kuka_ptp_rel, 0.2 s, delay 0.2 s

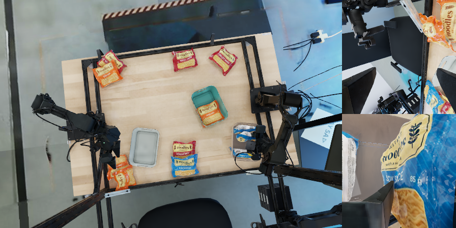R joints 72 101 66 -78 18 85, -189 -343 94, 44 19 -88, 89 -19 41, 34. L joints -30 44 44 -46 38 135, -205 324 232, -81 -15 -57, 59 -11 -80, 79. Camera -209 74 1448, 15 -2 -99, -15 -99 0

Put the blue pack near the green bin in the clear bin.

R: PTP_REL {A1 0.19, A2 2.16, A3 -1.03, A4 1.43, A5 0.37, A6 0.05}
R: GRIP(0.0)
L: GRIP(79.8)
